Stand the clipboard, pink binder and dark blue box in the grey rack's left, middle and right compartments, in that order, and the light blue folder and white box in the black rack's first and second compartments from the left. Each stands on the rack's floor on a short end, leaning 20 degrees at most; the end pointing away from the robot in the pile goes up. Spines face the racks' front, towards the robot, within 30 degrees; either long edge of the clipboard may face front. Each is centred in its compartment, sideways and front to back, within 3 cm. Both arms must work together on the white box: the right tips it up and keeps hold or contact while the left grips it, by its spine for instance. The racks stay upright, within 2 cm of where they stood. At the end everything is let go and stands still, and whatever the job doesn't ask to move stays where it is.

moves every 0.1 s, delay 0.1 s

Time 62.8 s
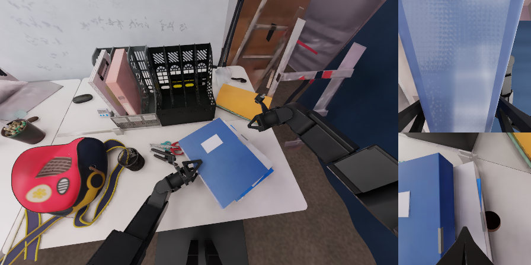C559 R556624336451584521579534551000e617573257 L504638298583500556499400501082e435601211

L506502502
L506503502
L508501504
L508500504
L507500503
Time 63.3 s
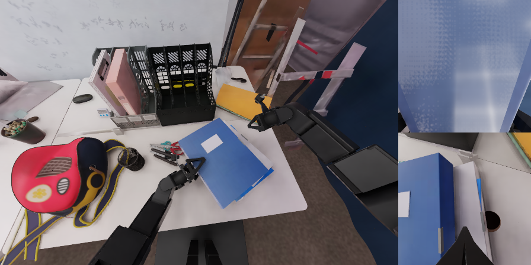C559 R556624336451584521579534551000e617573257 L507638300583499556499400501082e438602213

L506502503
L505501502
L503501501500500501460
L501501499500500501460
L501501499500501501460
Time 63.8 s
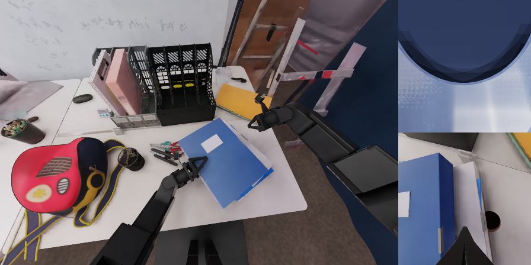C559 R556624336451584521579534551000e617573257 L509639301583500556499400501058e439603214

L501500499500501501460
L501500499500500501460
L501500499500500500460
hold
hold
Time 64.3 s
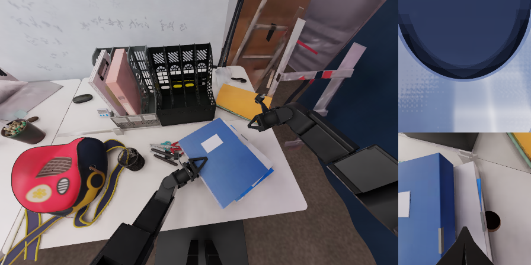C559 R556624336451584521579534551000e617573257 L509639301583500556500400501058e439602214

hold
hold
L498484498
L496468497
L489455495503499502490
L483448498507498504490
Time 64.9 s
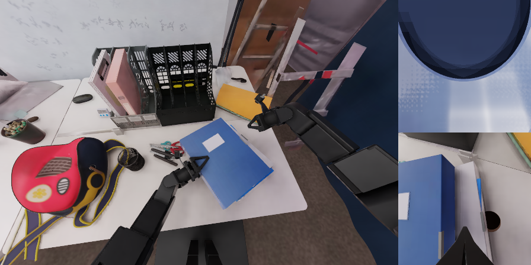C559 R556624336451584521579534551000e617573257 L510634299583505555501400507058e437601210

L474444505511495509490
L468443509514492512490
L465441507514491512490
L467444503513491513490
L467444503513491514490
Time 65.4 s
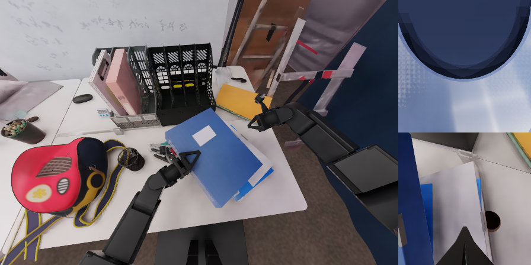C559 R556624336451584521579534551000e617573257 L497616300574517566525403497058e430597199

L467443504513492513490
L467441504514492513490
L468443503513492514490e492492488
L470446502512492514490e494493490
L470448503513492514490
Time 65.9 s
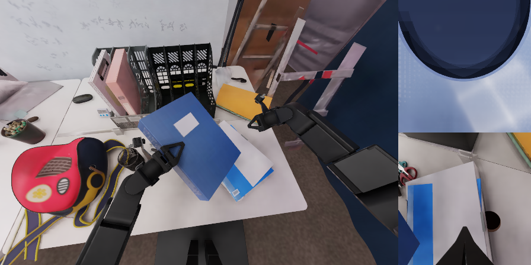C559 R556624336451584521579534551000e617573257 L481598302557526578552415491058e426593193

L472452504513493514490
L472458504512492515490
L474464506512492514490
L475466506512493514490
L474471508511493516490
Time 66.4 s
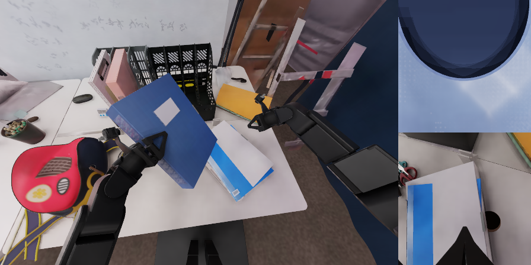C559 R556624336451584521579534551000e617573257 L468586304537527589574434490058e424592192

L475471509512492515490e498501505
L476469511513492515490e500503507
L475469511512492514490
L476469511512492514490
L475469511513492515490
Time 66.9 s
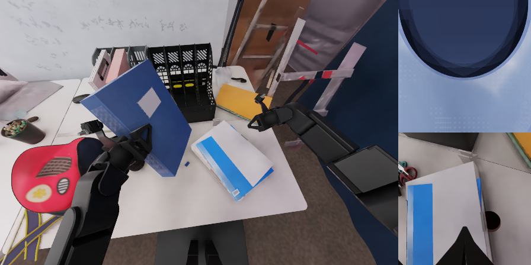C559 R556624336451584521579534551000e617573257 L455580309516524596591459495058e422592194

L476470510512492514490
L475472510511492516490
L475474513511493515490
L476477516511493514490e497504515
L478483524509493513490e499507523
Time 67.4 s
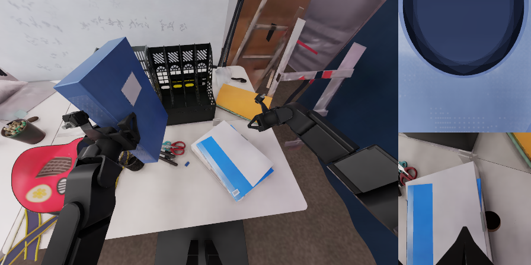C559 R556624336451584521579534551000e617573257 L445572314499511599599484503058e421594200

L481487529507494510490
L486491535506496508490
L490494534505497506490
L493495529504498504490
L496495524504499503490
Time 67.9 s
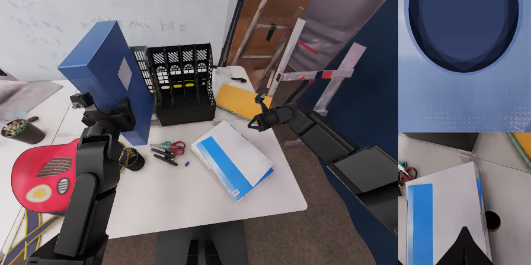C559 R556624336451584521579534551000e617573257 L438572329490505599599495510058e421597212

L497493519504499503490
L497492516503499502490
L498491513504500502490
L498490511504500502490
L498491510503500501490
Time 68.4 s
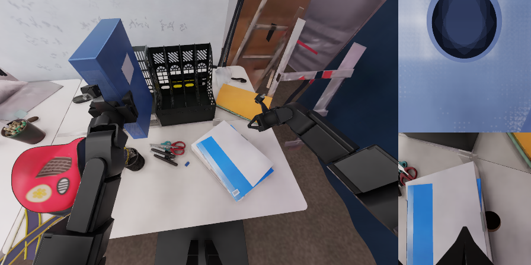C559 R556624336451584521579534551000e617573257 L438573336489504599599498511057e421598219

L498490510503500501490
L498489509504500502490
L498489509504499502490
L498489507503499501490
L499489504503500500490
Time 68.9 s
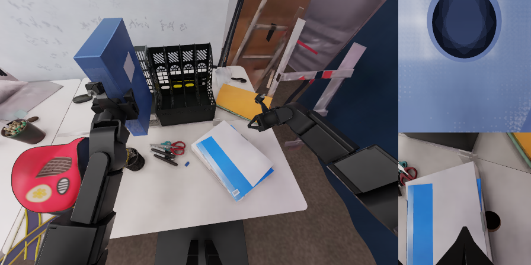C559 R556624336451584521579534551000e617573257 L437574339489504599599500511057e421598222

L500488502504500500490
L499489501504500500490
L500489501503500500490
L499489501
L500489501503501500490
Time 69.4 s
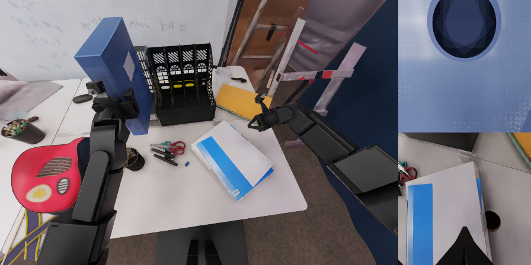C559 R556624336451584521579534551000e617573257 L437574340489503599599499511057e421598223

L500490500
L500493499
L500495499
L499497500
L499498500
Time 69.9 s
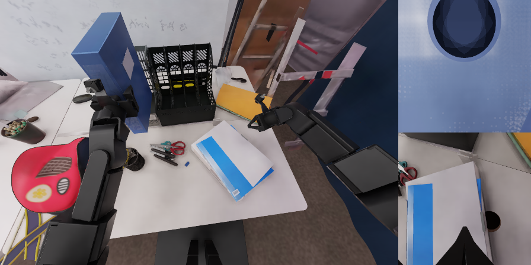C559 R556624336451584521579534551000e617573257 L438572340489501599599499511057e421598224

hold
hold
R509510495 L497503515
R518519490 L495507529
R519520489 L494510525
R523526487496503498500 L495517525498499501490
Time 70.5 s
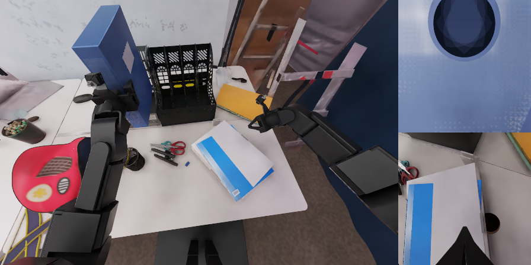C559 R560627334450584521578534552000e619573256 L437570347489498599599498511057e422598230

R522525488 L496521529
R520521490 L496517525497499500490
R523524488497502498500 L497516525
R522525488 L498519530
R521523488498502498500 L498517525
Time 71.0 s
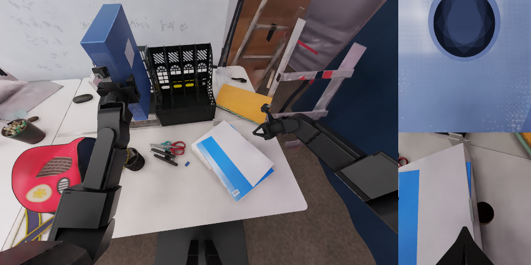C559 R566634331448583522577534553000e621572252 L434574359488497599599500512057e422597239

R515516490497502498500 L498517525
R505506495 L499519530
R503504498 L500517525
R503504498 L499517525498500500490
R503504498 L500520529
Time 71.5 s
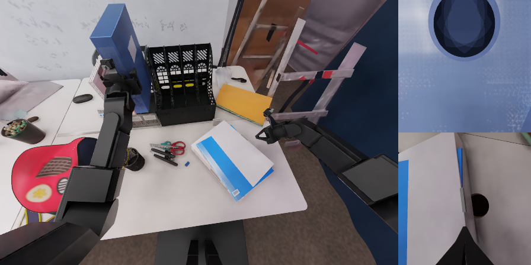C559 R569638329450584521579534551000e621572251 L432577371488496599599500512057e422595250

R502503498 L500519525497500500490
R501502498 L501524518
R501502498 L502532516
R501501498 L503544512496500499490
L503549504496500499490
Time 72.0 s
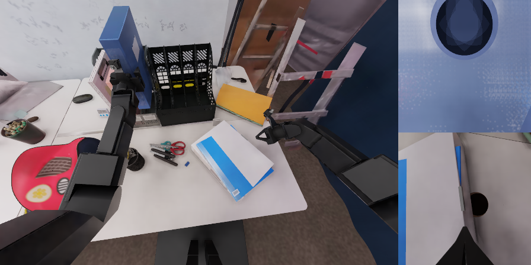C559 R569638328450584521579534551000e621572251 L430585380488495599599501512057e423594256

L504540499496500499490
L504544497495500500490
L505547496497500500490
L505544496495500499490
L505544495494500499490
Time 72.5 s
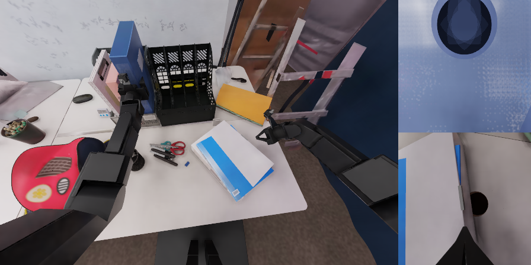C559 R570638328450584521579534551000e621572251 L430599381487495599599500513057e425594257

L504537495497501500490
L504536496496501500490
L504529497495500499490
L505524497497500499490
L505520497
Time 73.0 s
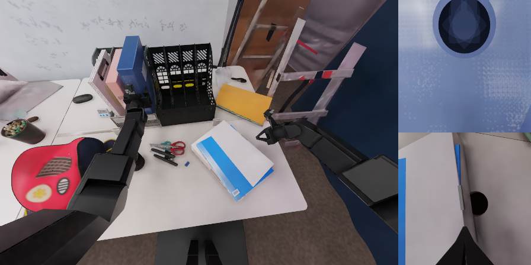C559 R570638328450584521579534551000e621572251 L430608380487495599599501513057e427595257

L505522498
L505518498
L505516499
L505514499
L505516499
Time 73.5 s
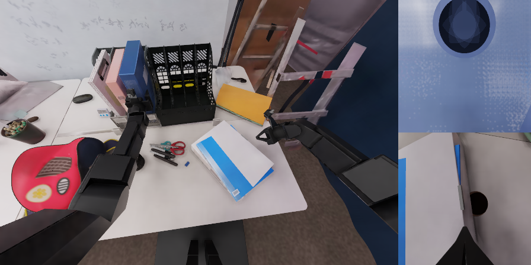C559 R570638328450584521579534551000e621572251 L430612379487496599599501513057e427595257

L505516500
L505514500
L505510500
L505508500
L505507500
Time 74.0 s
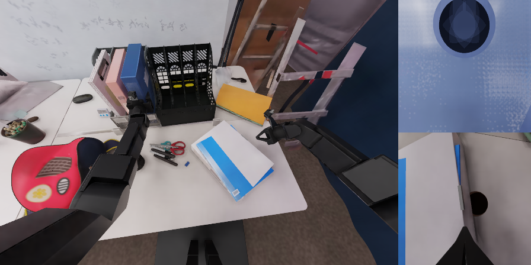C559 R570638328450584521579534551000e621572251 L430615379487496599599501513057e428595258

L505507500
L505506500
L505505500
L503503500
hold
hold
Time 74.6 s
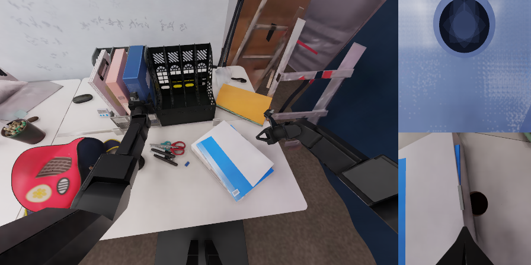C559 R570638328450584521579534551000e621572251 L432617379488497599599500512057e428595258

hold
R497513499 L500500500500500500514
R494525497 L500500500500500500512
R489528492 L500500500500500500511
R481523488 L500505497
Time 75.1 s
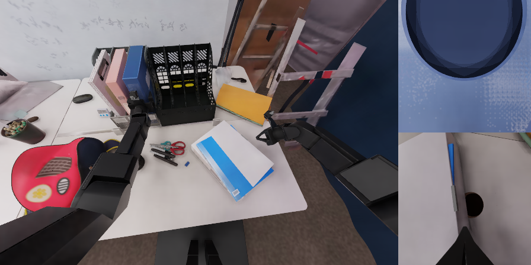C559 R570644329451584523580533550000e620573251 L432615380488496599599500512068e428595257

R478513486 L501507480
R478506487 L503505466
R479501489 L503506463
R475498490 L502506464
R474499489 L502499465
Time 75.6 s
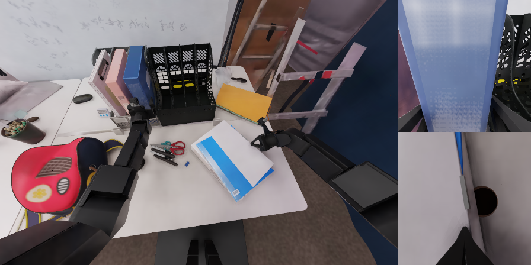C559 R564647324452585523581533549000e618577248 L435617369489498599599499511068e428598247

R476500489 L501495470
R474500487 L505501468497503496500
R472500485 L510500467495505493500
R467500482500497501500 L514495465495506490500
R465500481500497502500 L514496467493507488500
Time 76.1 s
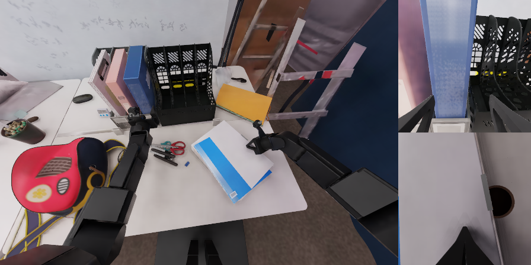C559 R557648320453585523582532548000e616579245 L442616354495505600599488505068e428600232

R465499482500497503500 L515493470494508488500
R468499483500497502500 L515493471494508488500
R475499488500497501500 L514495470493507489500
R481499492500497502500 L515496469493507489500
R497499502 L516496469493508488500
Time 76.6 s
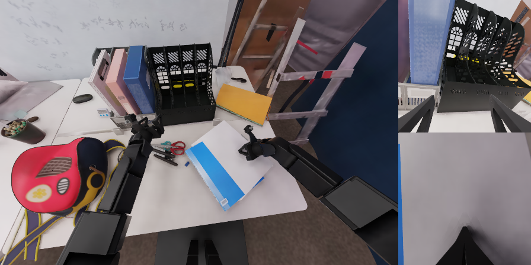C559 R548648314452585522580533550000e614581243 L453614340513517598593463494068e428600218

R510500508 L516497470493508488500
R522493517 L515499470493508488500
R532488523 L515501470492508488500
R532476529502501498500e511487510 L513505472492507489500
R527470529e510488508 L512506474493506490500e501495480
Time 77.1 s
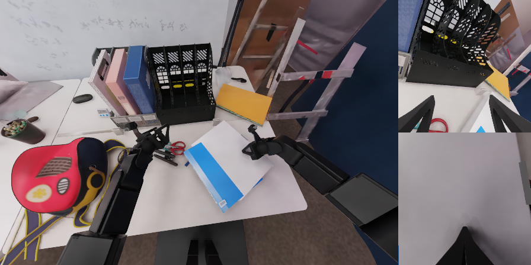C559 R557645317450585518579535551000e617579244 L464614327534524591578438487068e428599208

R516477521 L507506481495504494500
R508487514 L508508480495505492500
R500493508 L515511476493507488500
R498495506 L515520471490508489500
R498495507 L517524470490508488500
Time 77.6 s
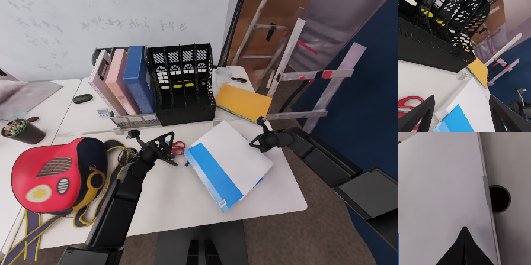C559 R561640320451585520579534551000e619576245 L472615317549523584562423485068e428597203

R498494507 L517529471490508488500
R498495506 L517534470488509488500
R498495506 L515537470488509489500
R498497504 L514538471489508489500
R498498502 L505531480491505495500
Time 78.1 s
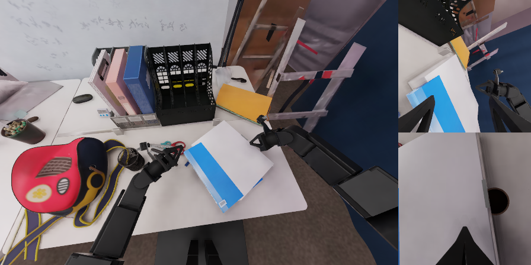C559 R561639322451584521579534551000e619576246 L483623306567516572536408487068e428596200

L506533479491506495500
L510532475491508491500
L507533480491505495500
L505531482492505495500
L508524483493506493500
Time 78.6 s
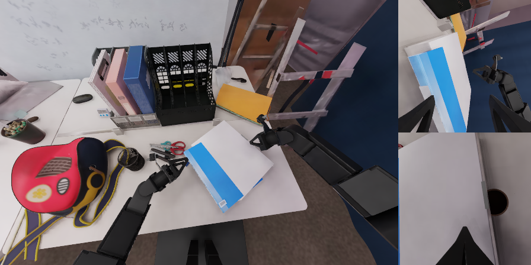C559 R561639322451584521579534551000e619576246 L488633297576512564521402494068e428596200

L509529483492506495500
L503520489495503497500
L502517491495502498500
L503514491496503496500
L505515491496503497500
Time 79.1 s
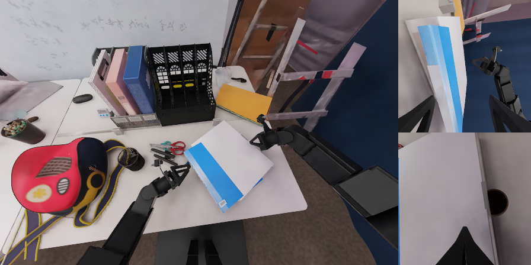C559 R561639322451584521579534551000e619576246 L491639292581509557512401499068e428597203

L504516493496502498500
L505512493497502497500
L505512493496502498500
L504511493496502498500
L504510493497502497500
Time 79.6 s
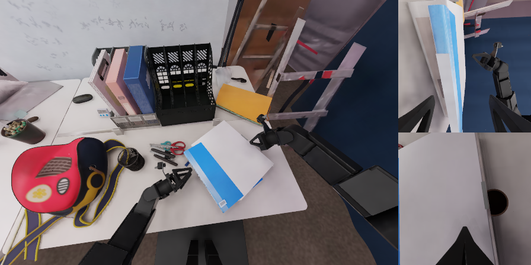C559 R561639322451584521579534551000e619576246 L492643289584508554508400503068e429598205

L504509495498501498500
L503508497
L502505497
L501504498
L501504498
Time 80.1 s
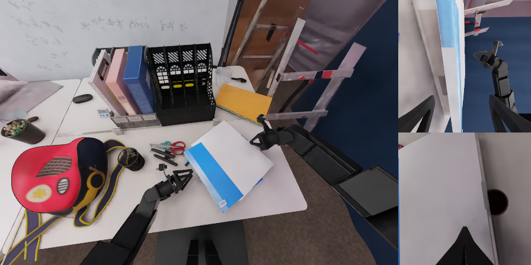C559 R561639322451584521579534551000e619576246 L493645289584507554506400504068e429598205

L501504498
L501503498
L501502499
hold
hold
hold
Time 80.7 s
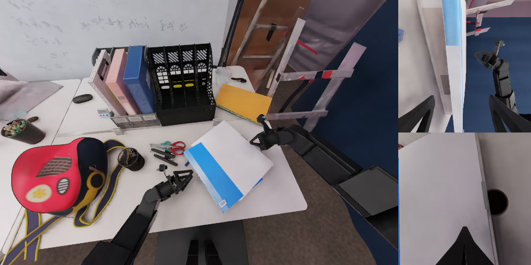C559 R561639322451584521579534551000e619576246 L493646288584507553506400505068e430599206

hold
L511500506500499500500
L523500511500498500500
L521498509
L518498508
L512502508
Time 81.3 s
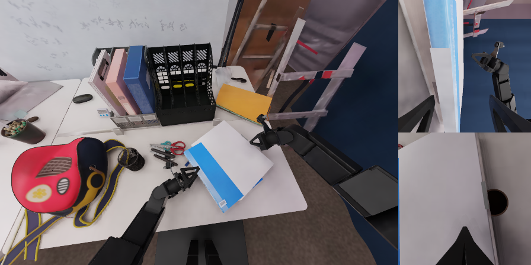C559 R561639322451584521579534551000e619576246 L501645292583506555504400504068e435601208

L513502510499499501500
L511499507
L510499504
L506502504
L507501505
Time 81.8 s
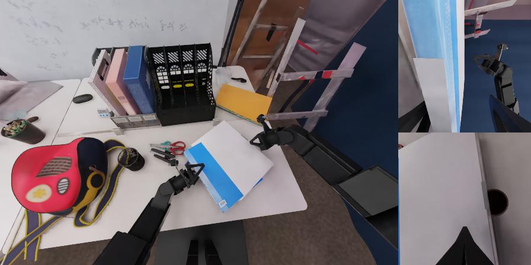C559 R561639322451584521579534551000e619576246 L506645295583507556505400505068e439602210

L508500505
L507501504
L506501503
L506501504
L505501503
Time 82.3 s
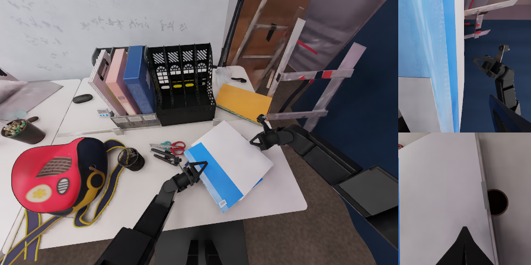C559 R561639322451584521579534551000e619576246 L509645298583507556505400505068e441603212

L503501502500500501460
L500501500500500501460
L499501499500500500460
L499500499500500500467
L499499500500500500482
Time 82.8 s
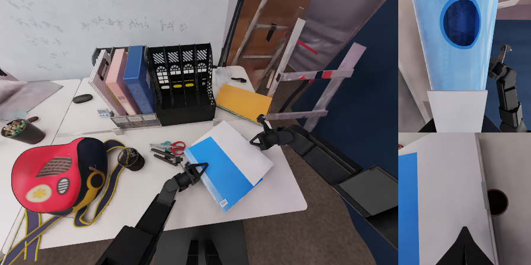C559 R561639322451584521579534551000e619576246 L510646298583507556505400505018e441603213

L499499500501500500483
L499500500500500500483
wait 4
L497483499502500499490
L496467497503500497490
L493453497506498497490
L488451497507497500490
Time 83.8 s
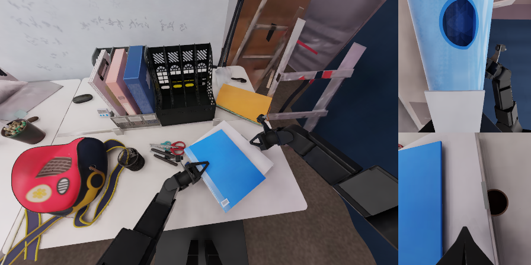C559 R561639322451584521579534551000e619576246 L511638297583505555503400505018e440602209

L482449501509494507490
L478446504511492512490
L477442503512491512490
L478442504512491513490
L478442504512491513490
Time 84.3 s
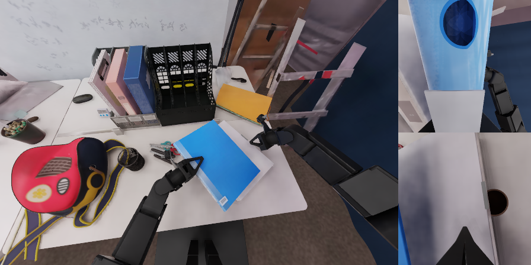C559 R561639322451584521579534551000e619576246 L502619298573516566525403496018e437598197

L478442503512492513490
L478442502511492513490
L478443502511491514490
L479445503512491513490
L481447503512492512490
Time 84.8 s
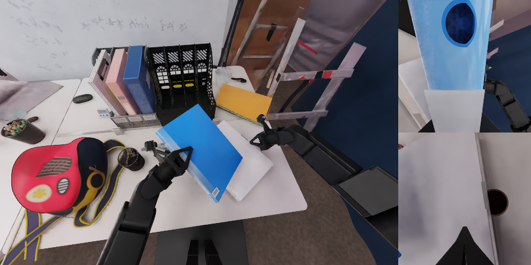C559 R561639322451584521579534551000e619576246 L491599300556525579553416489018e437595190

L482454505511492513490e511501498
L484458506510492512490e514503501
L485464509510490511490
L484467511511491513490
L487469513510492512490
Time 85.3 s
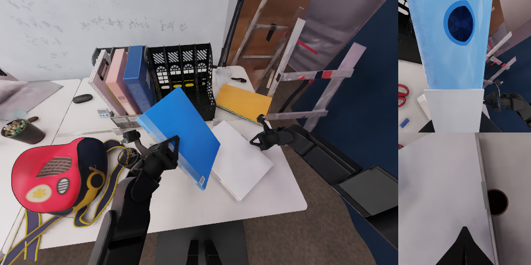C559 R561639322451584521579534551000e619576246 L480587304535528589577436490018e441596191

L488470514511492512490
L489472513511492512490
L488475513510492512490
L488475513509492512490
L487475514510492513490
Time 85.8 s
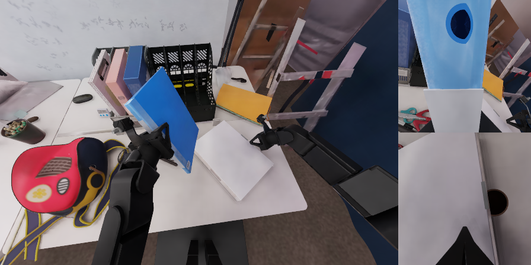C559 R561639322451584521579534551000e619576246 L472578310514522597592462496018e444599198

L488476513510492512490e499506520
L487479513509492513490e497505521
L489483516508494514490
L487485519507493514490
L488489525506494511490
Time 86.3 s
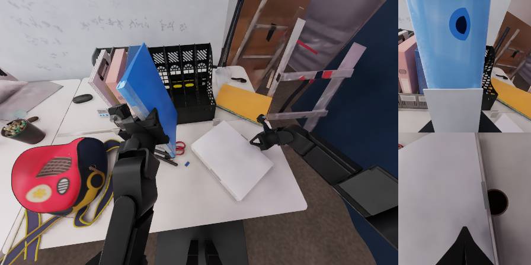C559 R561639322451584521579534551000e619576246 L466570318496510599599485506018e444602208

L489493530506495509490
L488498535505495508490
L490502535502496506490
L492501530502497505490e491501530
L493500524502498503490e490500524
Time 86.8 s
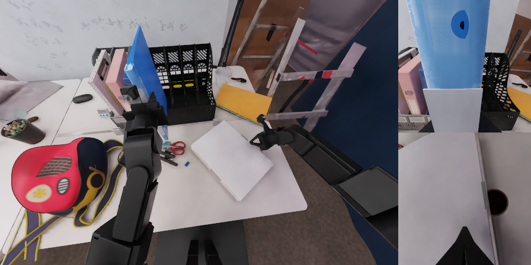C559 R561639322451584521579534551000e619576246 L463569333489504599599495512018e444604221

L495501519502499503490
L497500515
L497499513501500502490
L497497511
L495496510
